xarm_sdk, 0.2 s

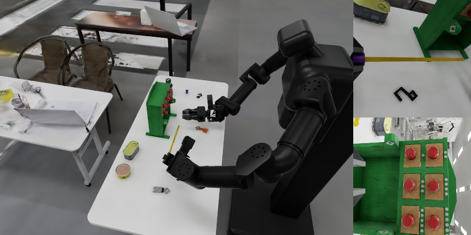R 525 -32 117, 98 20 -8, 20 -98 0, 30. L 533 299 114, 42 -59 -69, -85 1 -53, 18. Camera 330 950 1042, 17 -70 -69, -97 -24 0
right.set_servo_cartesian([524.9, -32.3, 116.6, -179.6, -85.4, 11.2])
right.set_gripper_position(238)
left.set_servo_cartesian([533.2, 298.5, 114.5, -142.6, -29.5, -111.4])
left.set_gripper_position(144)

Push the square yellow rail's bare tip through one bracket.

right.set_servo_cartesian([502.5, -30.8, 92.9, -177.4, -86.9, 12.4])
right.set_gripper_position(242)
left.set_servo_cartesian([548.8, 317.8, 122.9, -138.3, -27.9, -113.0])
left.set_gripper_position(0)
